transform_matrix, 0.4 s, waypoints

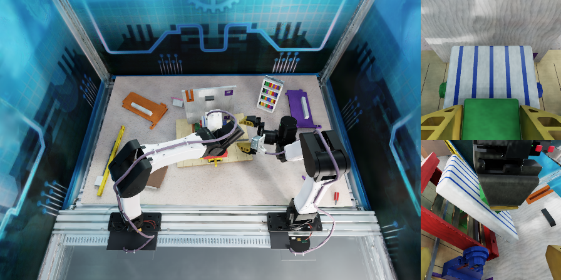R 321 -110 135, 20 98 -7, 55 -5 83, 92. L 336 1 145, 77 9 -63, 11 -99 0, 44. Camera -152 -7 942, 48 2 -88, 0 -100 -2
right matrix: -0.813 0.549 0.195 0.321 0.200 -0.052 0.978 -0.110 0.547 0.834 -0.067 0.135; gripper: 0.092
left matrix: 0.623 0.110 0.774 0.336 0.069 -0.994 0.085 0.001 0.779 0.001 -0.627 0.145; gripper: 0.044

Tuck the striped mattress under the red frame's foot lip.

left matrix: 0.601 0.117 0.791 0.334 0.078 -0.993 0.088 0.003 0.796 0.009 -0.605 0.128; gripper: 0.000
